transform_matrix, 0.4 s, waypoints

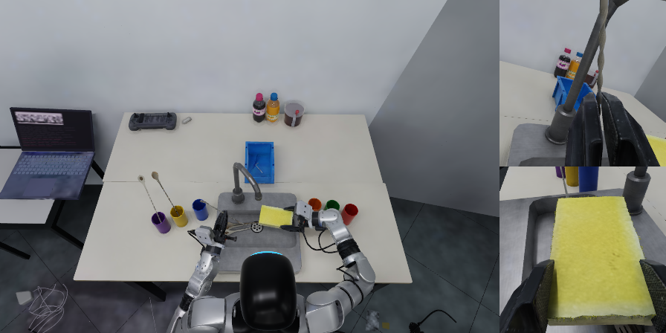R 322 -77 118, 17 91 -38, 98 -18 0, 58. L 305 122 196, 95 -25 18, -30 -88 37, 4. Camera -86 32 1086, 54 1 -84, 0 -100 -1
right matrix: 0.067 0.984 0.167 0.322 0.371 -0.180 0.911 -0.077 0.926 0.001 -0.377 0.118; gripper: 0.058
left matrix: -0.069 -0.300 0.951 0.305 0.409 -0.878 -0.247 0.122 0.910 0.372 0.184 0.196; gripper: 0.004

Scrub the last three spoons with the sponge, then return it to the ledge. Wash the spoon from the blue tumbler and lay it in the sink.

right matrix: 0.069 0.984 0.166 0.322 0.381 -0.180 0.907 -0.078 0.922 0.000 -0.387 0.115; gripper: 0.035
left matrix: -0.230 -0.233 0.945 0.316 -0.410 -0.858 -0.311 0.123 0.883 -0.459 0.102 0.198; gripper: 0.000
